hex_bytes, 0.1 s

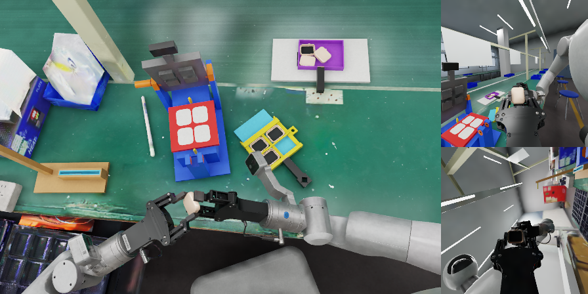R -113 603 120, -90 -44 9, -45 87 -23, 44. L -137 593 109, 86 -25 45, 46 0 -89, 37. Camera 857, -11 93 35, 99 12 0

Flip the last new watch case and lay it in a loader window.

800800800800800800903800800800800800800A1B
